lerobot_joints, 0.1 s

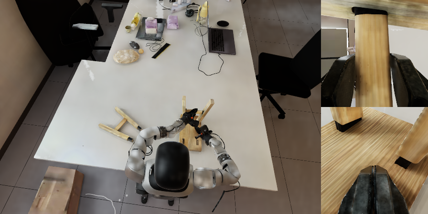R joints -15 -55 39 15 51 -5 22, 342 -165 34, 73 56 -40, 61 -79 0, 0. L joints -67 5 -80 32 8 25 7, 405 -145 129, 74 -64 -21, -22 6 -97, 26. Camera -146 40 1057, 52 3 -86, 9 -100 3
{"right_j1.pos": -14.6, "right_j2.pos": -55.0, "right_j3.pos": 39.1, "right_j4.pos": 14.7, "right_j5.pos": 50.7, "right_j6.pos": -4.6, "right_j7.pos": 22.4, "right_grip.pos": 0, "left_j1.pos": -66.7, "left_j2.pos": 4.6, "left_j3.pos": -79.7, "left_j4.pos": 31.5, "left_j5.pos": 7.9, "left_j6.pos": 24.9, "left_j7.pos": 6.8, "left_grip.pos": 33}

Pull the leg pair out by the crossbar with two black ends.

{"right_j1.pos": -13.3, "right_j2.pos": -55.2, "right_j3.pos": 40.8, "right_j4.pos": 15.3, "right_j5.pos": 50.4, "right_j6.pos": -1.9, "right_j7.pos": 21.9, "right_grip.pos": 0, "left_j1.pos": -70.0, "left_j2.pos": 5.5, "left_j3.pos": -77.4, "left_j4.pos": 29.0, "left_j5.pos": 8.1, "left_j6.pos": 26.6, "left_j7.pos": 6.1, "left_grip.pos": 0}
